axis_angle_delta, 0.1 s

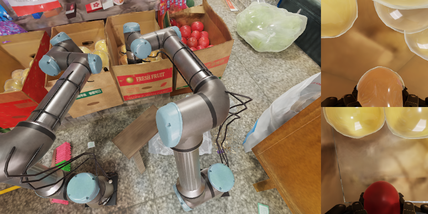R 507 64 54, -26 4 -97, 9 -99 -7, 53. L 462 216 85, -22 -44 -87, 74 -66 15, 67. Camera -107 -39 795, 52 -2 -85, -7 -100 -2

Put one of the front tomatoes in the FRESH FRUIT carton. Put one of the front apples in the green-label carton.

right position: -0.1 0.0 -0.6; gripper: 5.2
left position: -0.1 -0.2 -0.5; rotation: -0.13 0.04 -0.99 0.1; gripper: 2.7
